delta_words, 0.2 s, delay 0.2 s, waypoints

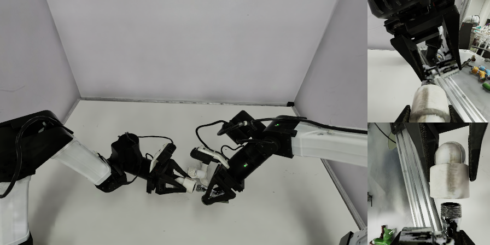R 76 509 300, -64 72 -27, 28 54 80, 56. L 13 522 338, 93 4 -37, -36 -18 -92, 38. Camera 682, 1 66 75, 100 -2 0

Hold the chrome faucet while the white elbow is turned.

R left 1 tipaway 0 close 40 L right 4 up 2 tipaway 1 tipright 1 close 38
